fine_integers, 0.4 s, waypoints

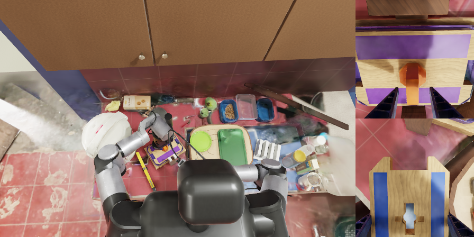R 214 -23 108, 20 23 -95, 75 -66 0, 88. L 389 111 75, 0 0 -100, 50 -87 0, 39. Camera 8 49 1307, 41 -2 -91, -5 -100 -1
21396,-2287,10834,-27166,-12223,-4283,8763,38898,11054,7545,30308,8081,15,3910

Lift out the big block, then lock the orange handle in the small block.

20047,2708,7850,-26284,-13759,-4186,4628,38901,11192,6223,30338,8095,47,3516
